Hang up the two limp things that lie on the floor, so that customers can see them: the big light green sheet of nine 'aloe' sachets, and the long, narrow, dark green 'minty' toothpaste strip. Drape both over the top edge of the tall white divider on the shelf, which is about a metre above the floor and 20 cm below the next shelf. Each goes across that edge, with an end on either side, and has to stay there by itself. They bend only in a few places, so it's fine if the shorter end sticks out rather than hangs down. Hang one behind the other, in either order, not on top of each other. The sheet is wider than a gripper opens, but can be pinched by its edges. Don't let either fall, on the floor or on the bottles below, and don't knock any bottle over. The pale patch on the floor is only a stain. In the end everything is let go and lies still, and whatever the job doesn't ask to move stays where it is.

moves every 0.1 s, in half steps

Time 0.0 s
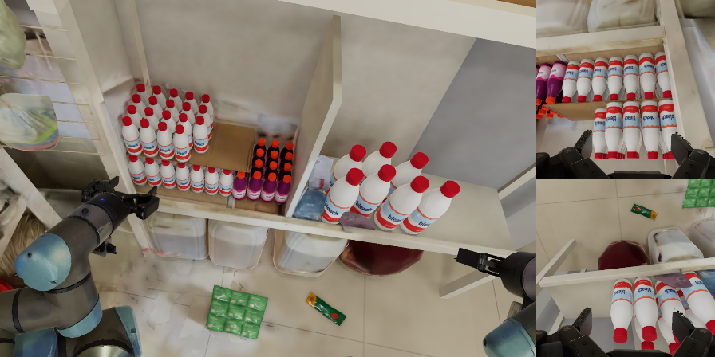C557 R628658306514587547403502526088 L448686355520554582403500524087

R488518500498506502500
R474536499499510504500
R447572497497520506500
R433594495495526509500
R417618495493532511500
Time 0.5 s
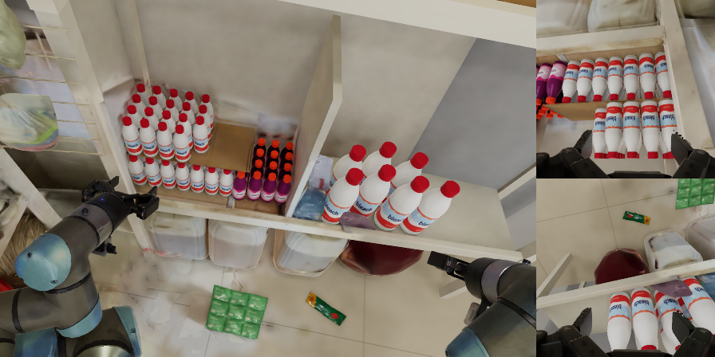C557 R618672306516589543408498539088 L448686355520554582403500524087

R413622495493534511500
R408626494493534511500
R410626494493534511500
R410628494493534511500
R411628496491536511500
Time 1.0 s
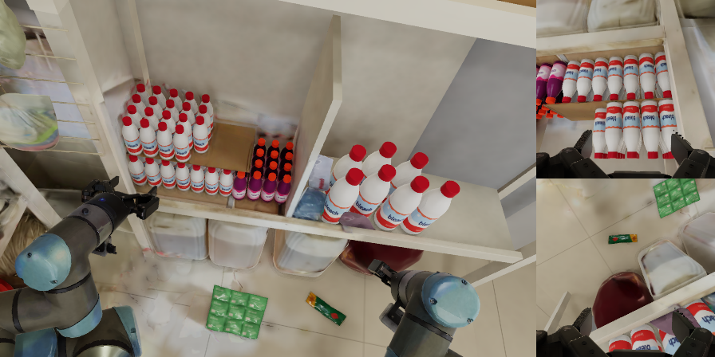C557 R597701305519593533422493563088 L448686355520554582403500524087

R408628494492536513500
R411628496492536513500
R408628494493534511500
R408628494493534511500
R408628494493534511500
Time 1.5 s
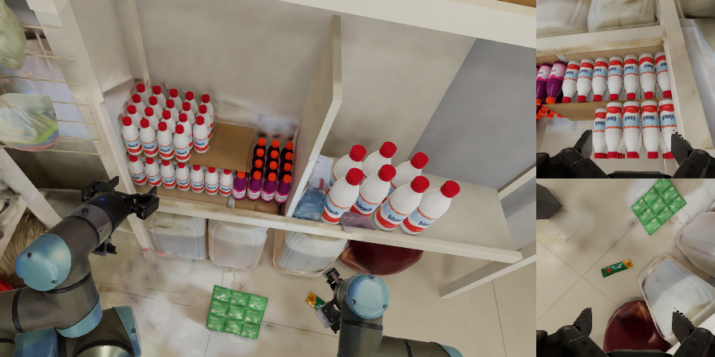C557 R576730303517596522444491582088 L448686355520554582403500524087

R410628494494536513500
R410628494491536511500
R408628494491536511500
R408628494491534511500
R410628494493534511500
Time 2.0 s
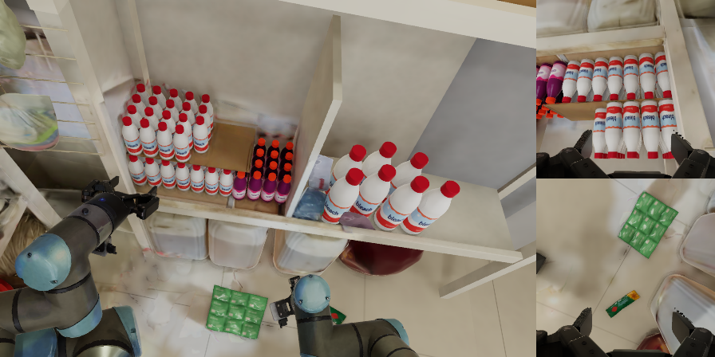C557 R555760302513598512470492595088 L448686355520554582403500524087

R415628495493532511500
R417630497495530511500
R423630496495526511500
R425632496495526509500
R431632497495524507486
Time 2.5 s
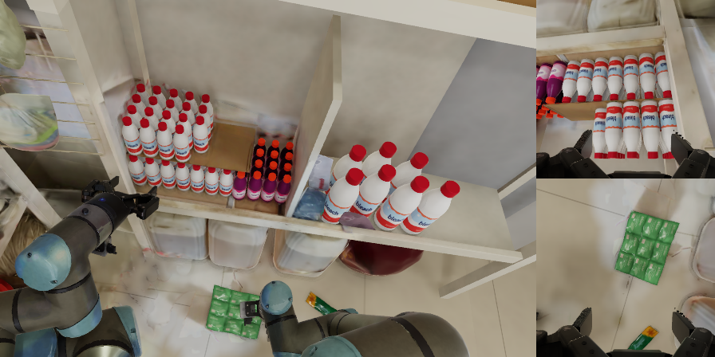C557 R537790301507600506493495600088 L448686355520554582403500524087

R433634497495522507486
R439636496495518507478
R441636498497516506490
R445638497497516504482
R447636497497514504490
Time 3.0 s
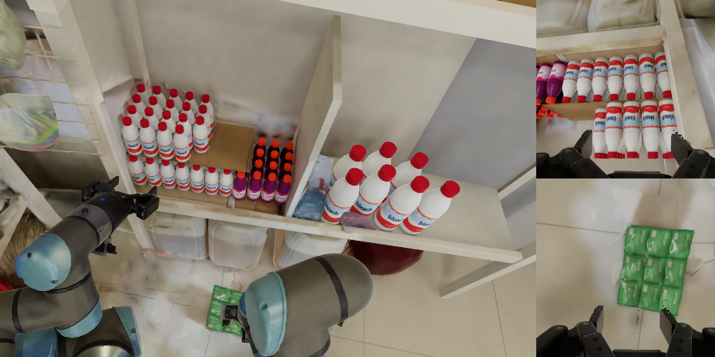C557 R523821301503600502508498600061 L448686355520554582403500524087

R449630497497514504483
R453622496499512504492
R463592497499510504488
R475568497498506502500
R488532500
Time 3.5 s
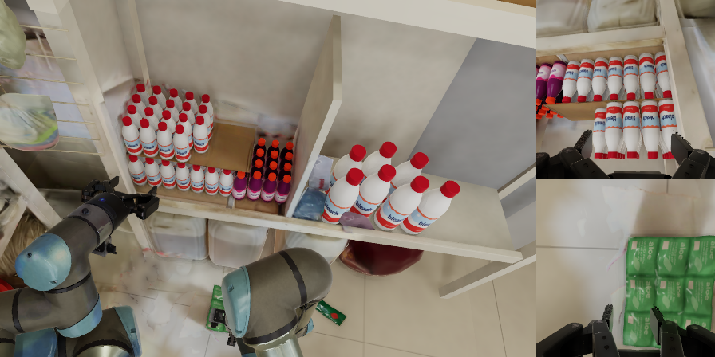C557 R515843300500600500515500599044 L448686355520554582403500524087

R496514499
R500500500
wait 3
R498514502500502500500
R498530500
R500560498500506500500
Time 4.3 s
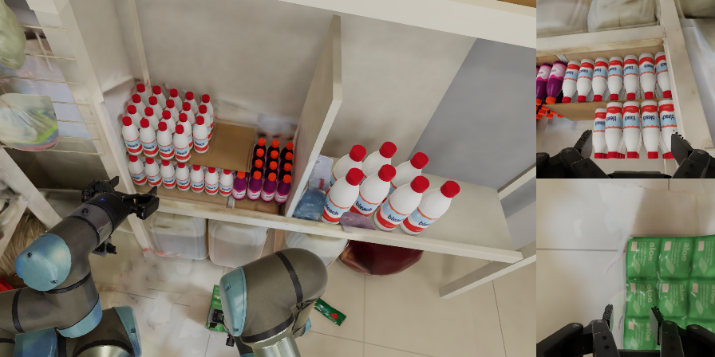C557 R514848300500600500517500599044 L448686355520554582403500524087

R499578496500506500500
R499576496500506500500
R499562496
R502542498
R502534498
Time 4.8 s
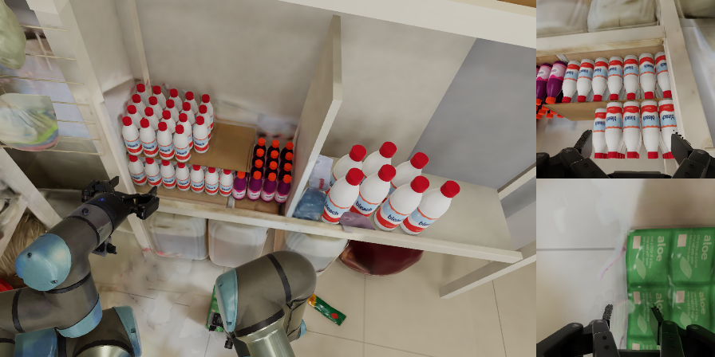C557 R514862300500600500520500598044 L448686355520554582403500524087

R502522498
R500516498
R500508500
hold
hold
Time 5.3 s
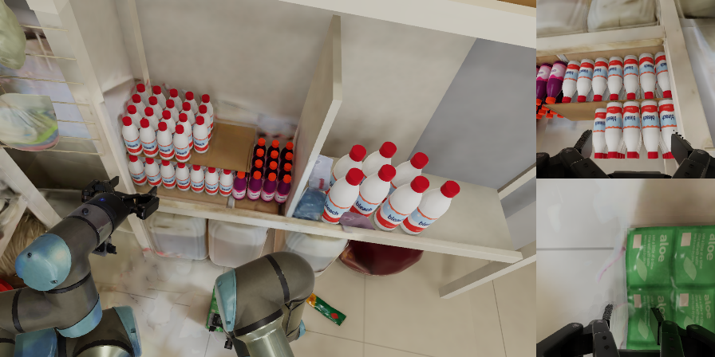C557 R514864300500600500520500598044 L448686355520554582403500524087

hold
hold
R502500498500502500460
R502500498500502500460
R500500500500502500460
R500502498498500500471
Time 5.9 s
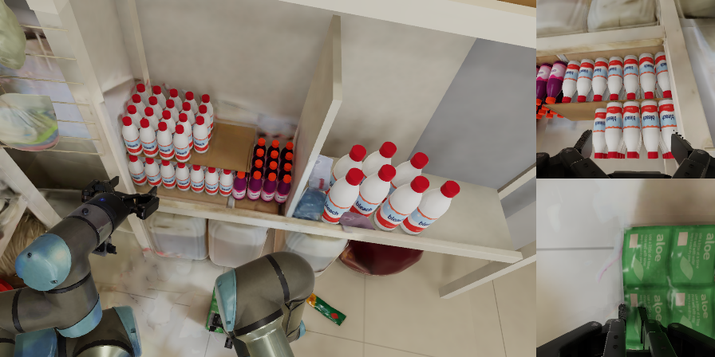C557 R514864300500600500520500598012 L448686355520554582403500524087

R500500500500500500485
R500500500500500500491
R500500500500500500491
R500500500500500500491
hold
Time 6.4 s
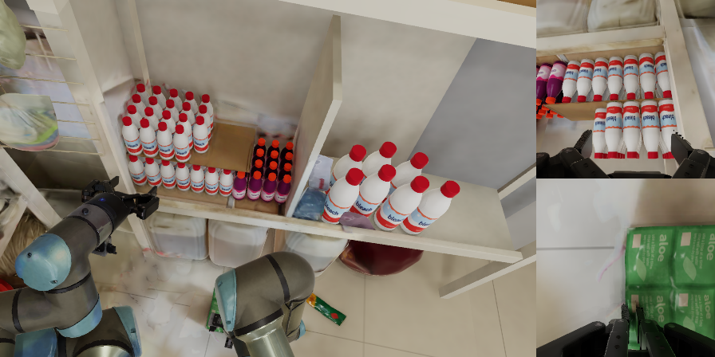C557 R514864300500600500520500598010 L448686355520554582403500524087

hold
hold
hold
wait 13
R500500500500500500514
R500500500500500500512
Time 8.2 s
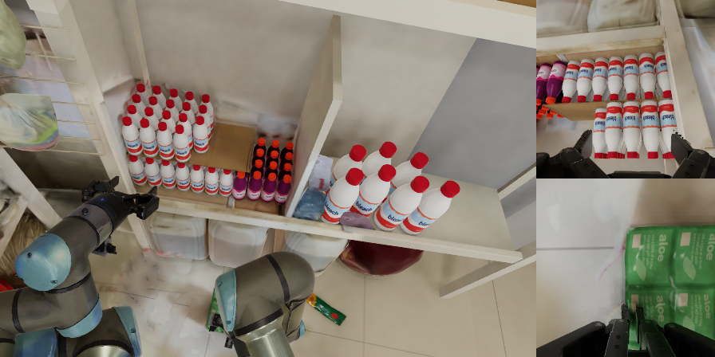C557 R514864300500600500520500598013 L448686355520554582403500524087

R500500500500500500512
hold
hold
hold
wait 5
R500500500500500500517
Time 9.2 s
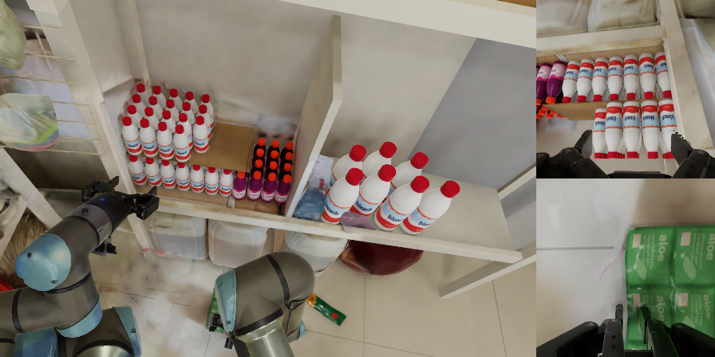C557 R514864300500600500520500598022 L448686355520554582403500524087

R500500500500500500517
R500500500500500500516
R500500500500500500505
hold
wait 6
R500502500500500500506
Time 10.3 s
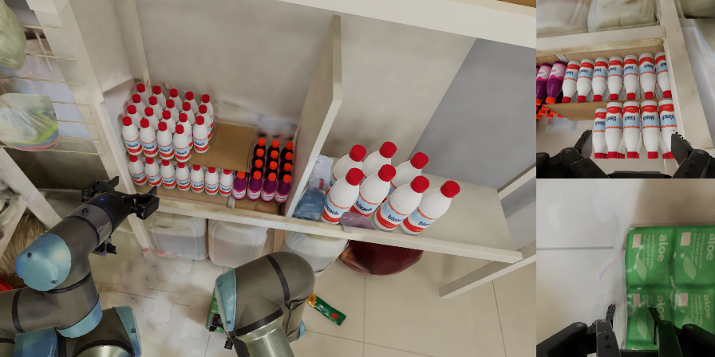C557 R514864300500600500520500598038 L448686355520554582403500524087

R500506500500500500506
R500506500500500500506
R500506500
hold
hold
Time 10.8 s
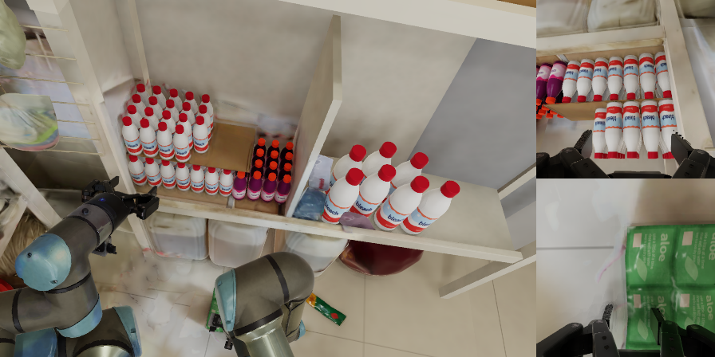C557 R514865300500600500520500598044 L448686355520554582403500524087

hold
hold
R500500500500500500460
R500500500500500500460
R500500500500500500460
R500502498498500500471
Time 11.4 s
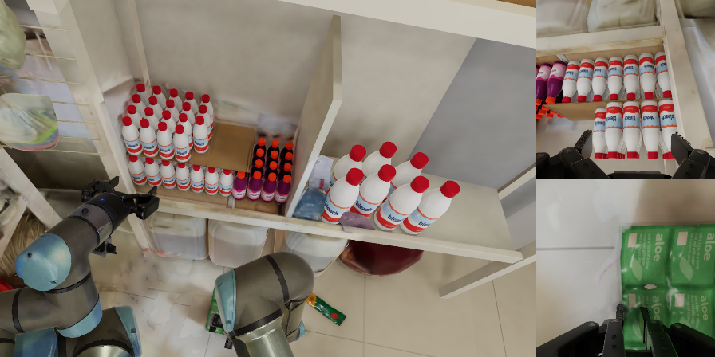C557 R514865299500600500520500598015 L448686355520554582403500524087

R499494496500500500481
R500500502500500500491
R500494498500500500491
R498498502500500500491
R498498502
